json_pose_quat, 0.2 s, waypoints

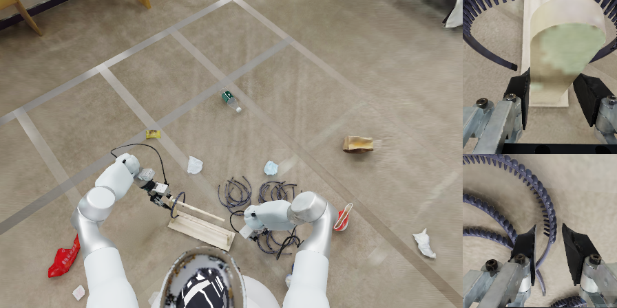R 386 -203 17, 3 -19 -98, 71 70 -12, 23. L 456 232 164, -33 -56 -76, -93 33 16, 38. Camera 57 -30 1510, 45 0 -89, 3 -100 2
{"right": {"position": [0.386, -0.203, 0.017], "rotation": [0.048, 0.379, 0.921, -0.083], "gripper": 0.023}, "left": {"position": [0.456, 0.232, 0.164], "rotation": [0.321, 0.561, -0.751, 0.134], "gripper": 0.038}}

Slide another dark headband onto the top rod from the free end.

{"right": {"position": [0.387, -0.203, 0.017], "rotation": [0.052, 0.379, 0.920, -0.082], "gripper": 0.000}, "left": {"rotation": [0.321, 0.561, -0.752, 0.134], "gripper": 0.000}}
